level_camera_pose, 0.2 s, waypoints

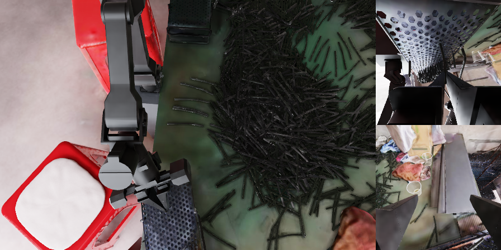R 169 481 -350, 75 66 -8, -10 -1 -99, 86. L -54 593 -39, 39 58 -71, 92 -21 33, 2. Camera 747, 0 97 26, 100 0 0
R542620163575566492490499401086 L486648240539558429592479533002

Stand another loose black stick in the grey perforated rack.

L486650240539558429592479533000
